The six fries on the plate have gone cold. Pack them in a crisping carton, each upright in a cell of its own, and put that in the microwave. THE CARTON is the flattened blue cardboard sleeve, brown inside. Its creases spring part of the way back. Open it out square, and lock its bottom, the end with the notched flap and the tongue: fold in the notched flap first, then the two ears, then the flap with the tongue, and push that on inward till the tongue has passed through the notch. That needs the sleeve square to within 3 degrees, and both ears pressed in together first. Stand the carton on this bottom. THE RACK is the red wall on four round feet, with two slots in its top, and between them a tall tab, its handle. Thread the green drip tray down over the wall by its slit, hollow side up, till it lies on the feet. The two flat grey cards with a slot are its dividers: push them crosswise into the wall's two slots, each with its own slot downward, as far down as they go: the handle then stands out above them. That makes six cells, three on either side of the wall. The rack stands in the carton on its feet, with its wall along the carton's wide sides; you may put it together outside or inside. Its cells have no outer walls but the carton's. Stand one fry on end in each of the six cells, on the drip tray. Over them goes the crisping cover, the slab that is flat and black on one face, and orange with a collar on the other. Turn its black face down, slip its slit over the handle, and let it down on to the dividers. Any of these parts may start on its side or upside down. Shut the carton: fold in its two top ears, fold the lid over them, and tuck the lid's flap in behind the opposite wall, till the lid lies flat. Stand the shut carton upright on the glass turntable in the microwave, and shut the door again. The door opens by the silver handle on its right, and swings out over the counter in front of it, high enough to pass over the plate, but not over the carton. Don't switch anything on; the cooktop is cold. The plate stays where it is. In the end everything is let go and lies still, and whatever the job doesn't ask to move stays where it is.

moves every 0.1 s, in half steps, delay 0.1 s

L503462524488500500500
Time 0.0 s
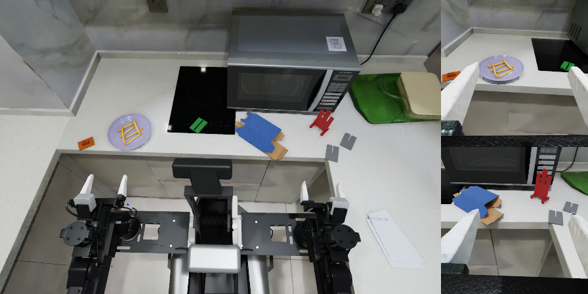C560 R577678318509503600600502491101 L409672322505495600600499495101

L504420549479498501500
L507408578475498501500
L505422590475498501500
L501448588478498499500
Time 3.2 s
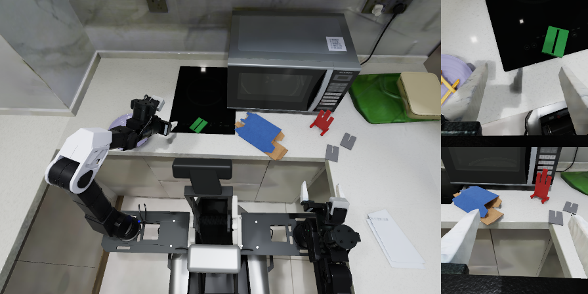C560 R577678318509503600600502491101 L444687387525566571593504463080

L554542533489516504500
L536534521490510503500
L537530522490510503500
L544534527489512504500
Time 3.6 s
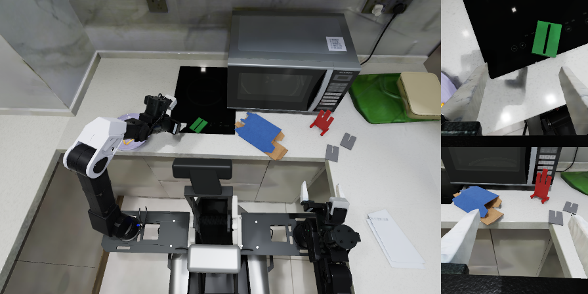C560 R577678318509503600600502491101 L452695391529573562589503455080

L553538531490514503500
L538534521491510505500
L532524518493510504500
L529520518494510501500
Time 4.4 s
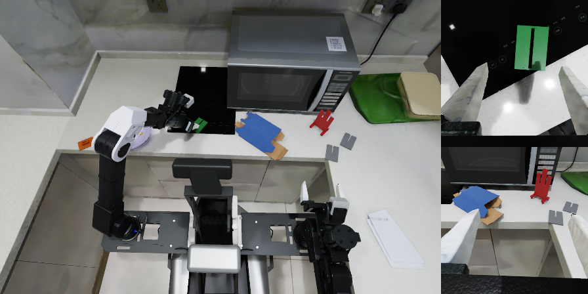C560 R577678318509503600600502491101 L464706398533580549583501444080

L515506510
L514506508498504501500
L514506508
L514506508498504501500
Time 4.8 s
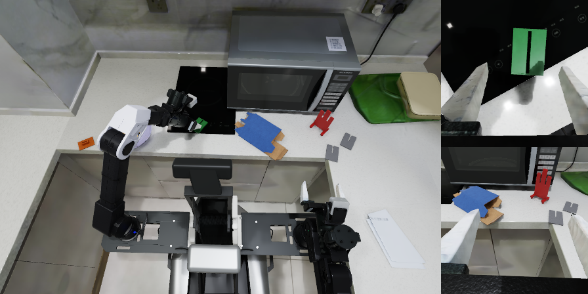C560 R577678318509503600600502491101 L466708400533582547582500442080

L512502504
L507500503
L507496503
L504496502
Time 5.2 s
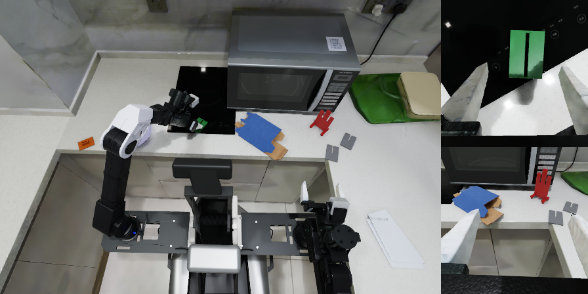C560 R577678318509503600600502491101 L467709400533583546581500441080

L504496502
L504496502
L504496502
hold
hold
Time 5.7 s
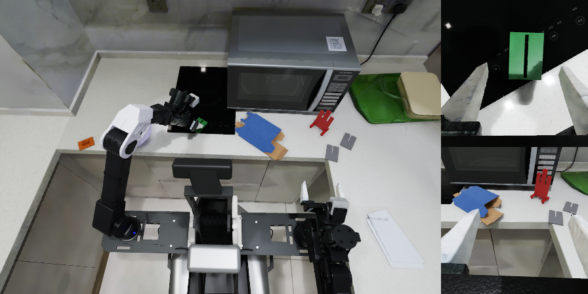C560 R577678318509503600600502491101 L468709400533582546581500441080

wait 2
L504522502
L508538505
L505542501
L502538499
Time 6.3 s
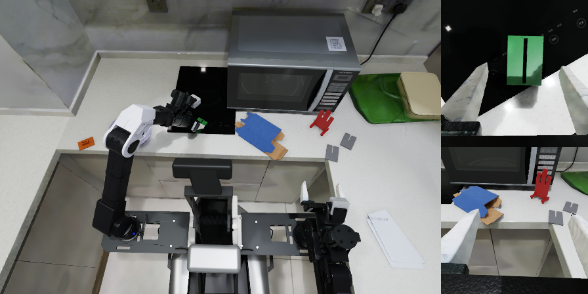C560 R577678318509503600600502491101 L469712401534582546580500440080

L504528502
L503524501499496498500
L502524499
L500520500
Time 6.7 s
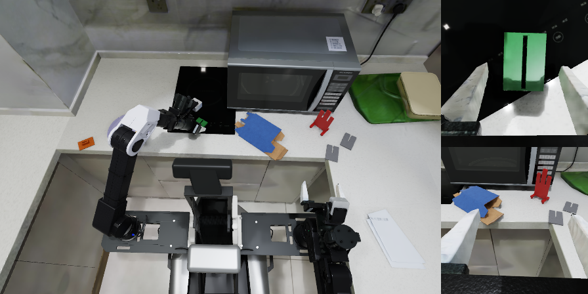C560 R577678318509503600600502491101 L470717402534582546580500441080

L500512500
L498512501
L497514499
L497520499
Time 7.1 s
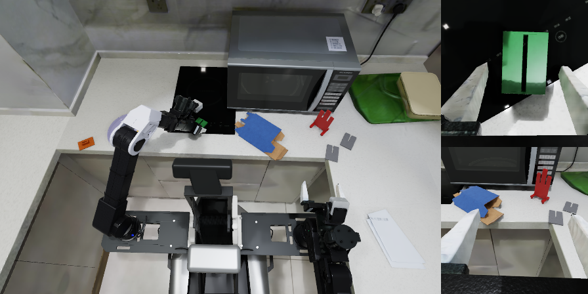C560 R577678318509503600600502491101 L470719402534582546581500441080

L496516498
L499508498498498501461
L499502498500498500461
L499500498500500500476
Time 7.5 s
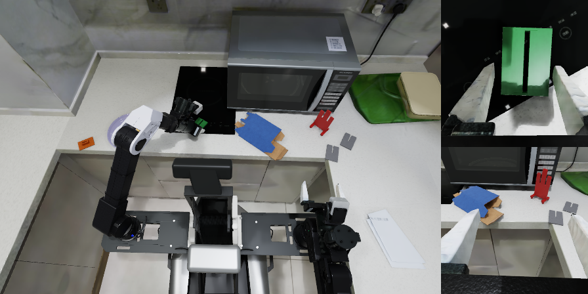C560 R577678318509503600600502491101 L470722402534582546581500441058

L499500498500500500492
L497500499500498500492
L497500499500498500492
hold
hold
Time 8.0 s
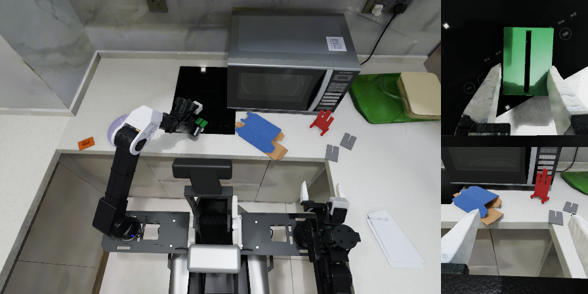C560 R577678318509503600600502491101 L470722402534582547581500441050

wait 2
R501474513496500500500 L500494500
R501448530488500500500 L500488500
R500436539482500501500 L500484500
R500464531484500500500 L501486502
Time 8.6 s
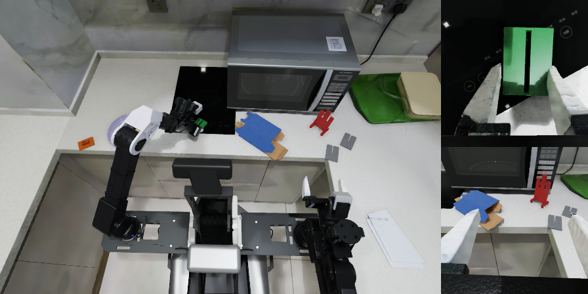C560 R577671320509505599600502491101 L470721401533582546581500442050

R503460552481500500500 L506458499506506499490
R503442575478500502500 L511432496512512497490
R499446589478498502500 L515430494520516498490
R501474588477500500500 L517448490521518497490
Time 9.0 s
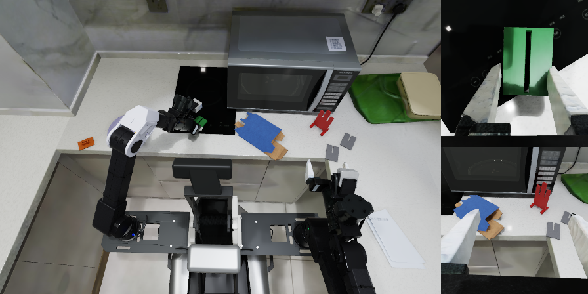C560 R577661328510512599600501490101 L470716401534582547579502439050

R503488582478500499500 L517464485520520498490
R501494556486498499500 L510478489512514497490
R502500557487500501500 L510478489512512497490
R503498568488502500500 L513466490518516499490
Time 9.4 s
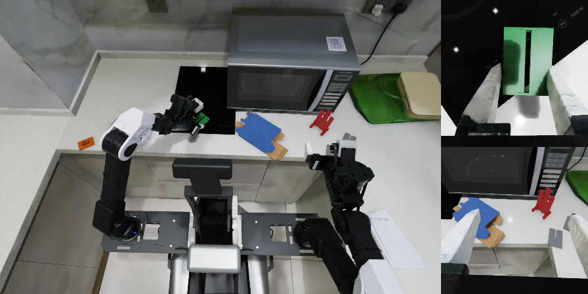C560 R577655342509523597600501491101 L472708399541574552572509431050

R503496582487500501500 L518460487520518498490
R500506558487500501500 L514472492514512496490
R498508559486498504500 L513472490515514498490
R494506569485498506500 L514466485520520498490
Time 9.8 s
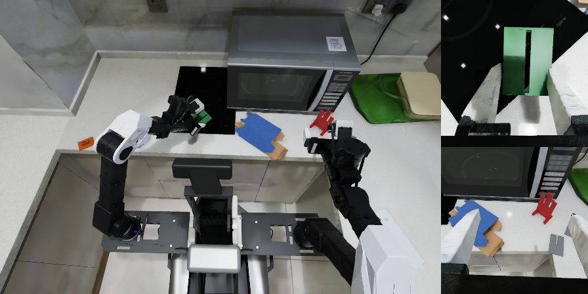C560 R578654354509529595600500491101 L475703397547568556565516425050

R494508571484498508500 L517460485520518498490
R480512545480494517495 L517454485524520497490
R465508519478492529495 L521448480528526497490
R457498507479490531494 L522444478530528496490
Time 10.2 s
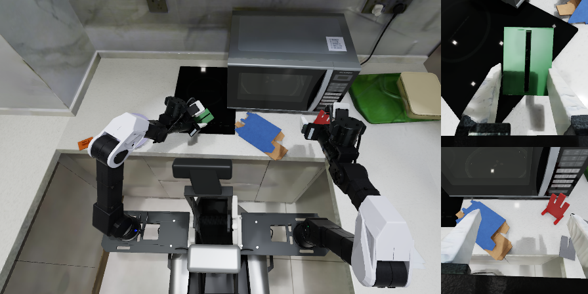C560 R575655363503540592599510492098 L478696394556559558554527420050

R456494505479488531500 L522444478530528496490
R459494506480490533494 L522444478530528496490
R460496507480492533500 L522444478530528496490
R459498506479490531494 L522444478530528496490
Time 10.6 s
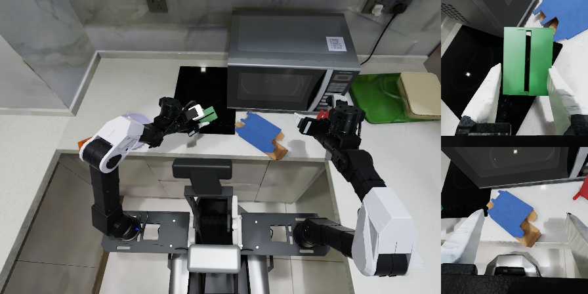C560 R566654364486551585594533496091 L482686389569546556538543418050

R459498506479490531500 L520444479530528496490
R459496506479490531495 L520444479530528496490
R459498506479490531500 L518442480530526496490
R462498506479490531495 L517442481532526495490
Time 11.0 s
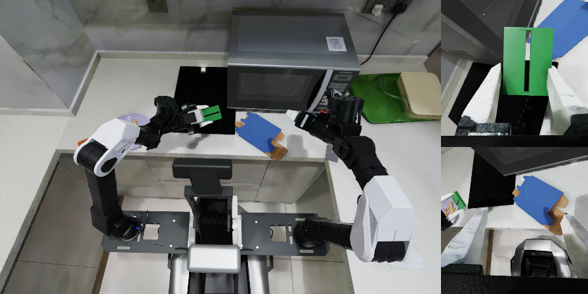C560 R558652364467557576585553496084 L486676384581534548522558422050

R461500505479490531500 L517442481532526495490
R462498506479492531495 L517444481530526496490
R462500506477492532500 L517442481530526496490
R459498506477490532500 L518438483532526495490
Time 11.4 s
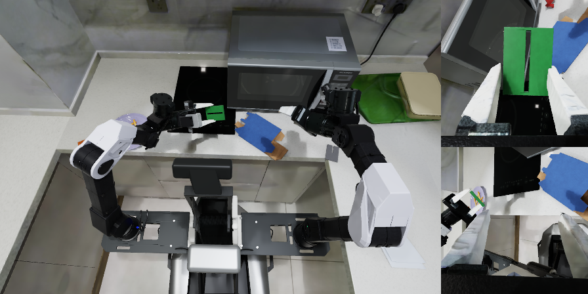C560 R550651364449557565570571493078 L490667380590524537509572431050

R459500506479490531500 L518438483532526495490
R459500506479490531500 L517440481532526495490
R461500505479490531500 L517440481532526495490
R462498506479490531500 L508460490521514497490
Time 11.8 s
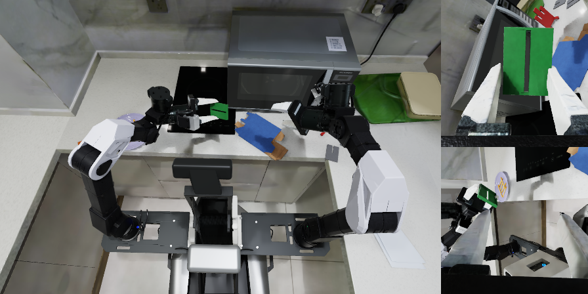C560 R541650364432552552552584485077 L494656375596515522499585447050

R459498506479490531500 L503480501508504498490
R459498506479490531500 L499492503
R458500504479490531500 L498494501
R460504503479490531500 L498494501
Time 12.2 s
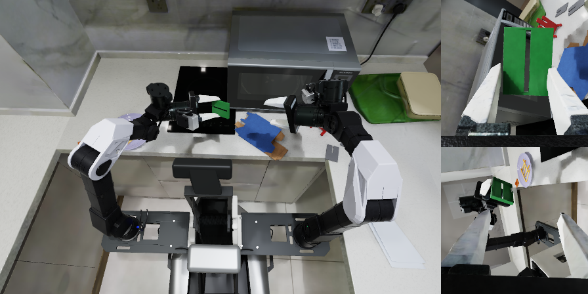C560 R533648364418540541533591475077 L495653374597512519498588452050

R459504501479490531500 L498496501
R459502501479490531500
R458502500481490530500
R454504502481490530500
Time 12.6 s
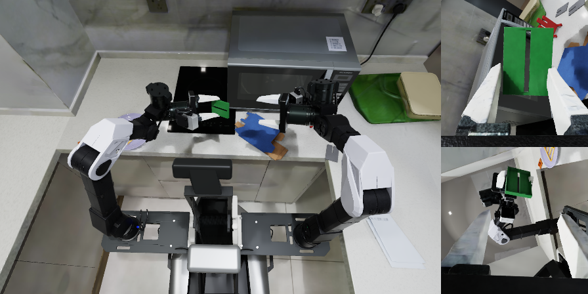C560 R527646365409527532515592465077 L495653374597512519498588452050

R453506503483490526500
R465510500489492516500
R472514500494494506500
R474510504
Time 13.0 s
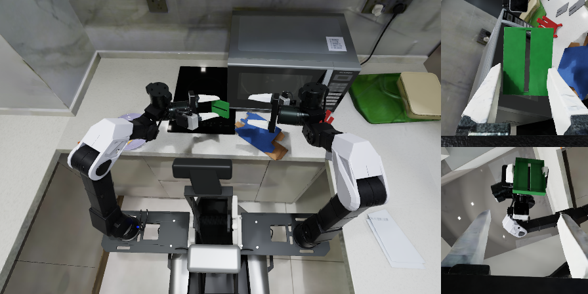C560 R519646365404513525500589455077 L495653375597512519498588453050

R474508504
R479506503
R481504504
R481504504
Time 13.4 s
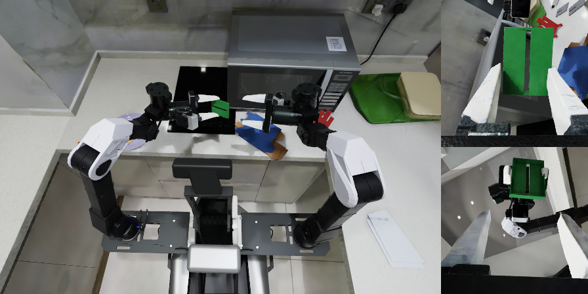C560 R514647366404512523500589454077 L495653375597512519498588453050

R481504504
R482502506
R489502504
R494500501
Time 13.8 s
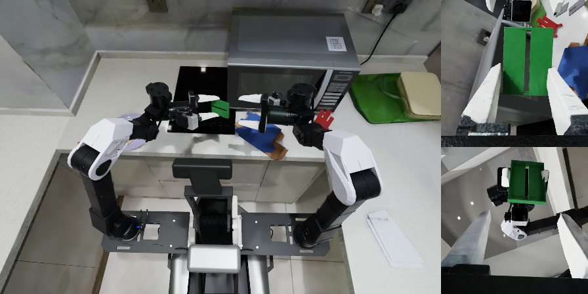C560 R511648366403512523500589454077 L495653375597512519498588453050

hold
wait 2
R482504509498500501500
R469508514497500502500
R469512511
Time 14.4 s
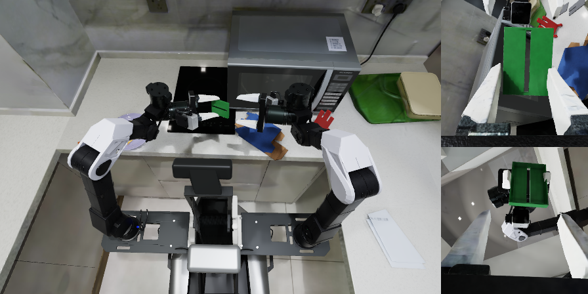C560 R509648367404512524499588453077 L495653375597512519498588453050

R473514509
R477510509
R479506508497500499500
R482506506
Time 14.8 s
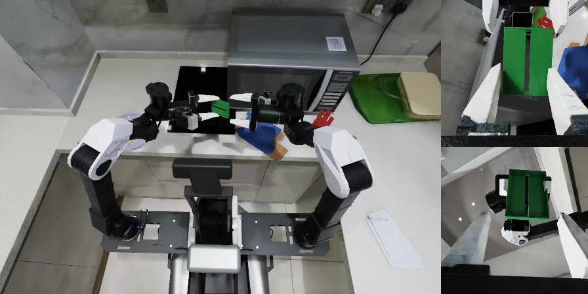C560 R504649369403512523499588452077 L495653375597512519498588453050

R486504504
R486504504
R487502505
R484502505
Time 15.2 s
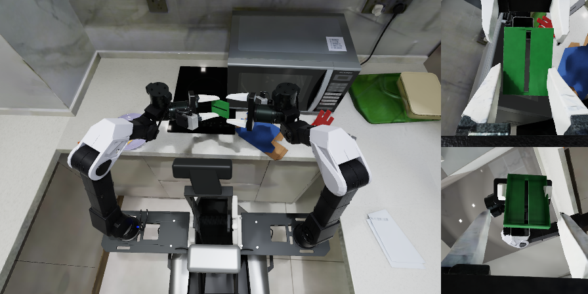C560 R502650370404512523500587452077 L495653375597512519498588453050

R490502503498500501463
R494502501498498501463
R498502501500500500478
R498502501500500500491
